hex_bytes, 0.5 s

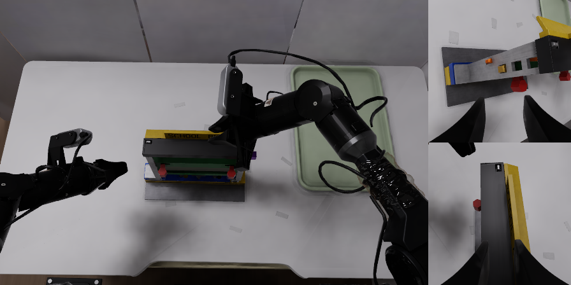R 7 644 274, -72 69 5, 8 0 100, 19. L -194 718 227, 62 66 42, 76 -64 -13, 31. Camera 929, 1 93 37, 100 -1 0

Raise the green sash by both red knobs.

7495B86EE56F9579FDCC26A088D84893B9D6B17B29
